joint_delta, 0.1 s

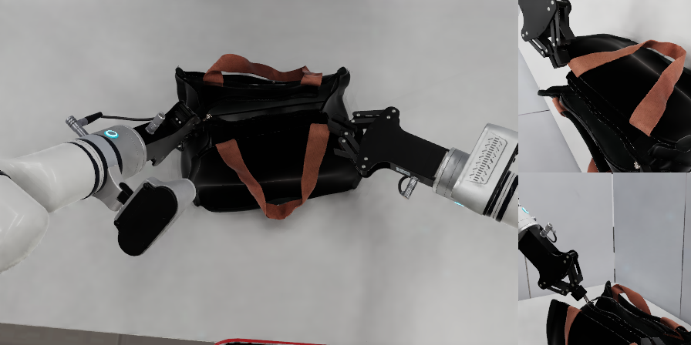R joints 15 115 -81 -63 -80 -69 84, 402 -42 185, 40 89 -21, 91 -41 0, 4. L joints -14 -102 96 117 135 75 -80, 388 137 183, 53 -42 -74, -52 53 -67, 2. Camera 104 30 1000, 27 2 -96, 9 -100 0

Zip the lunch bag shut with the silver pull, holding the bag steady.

R494495490503483507501499 L363532498438467601463498
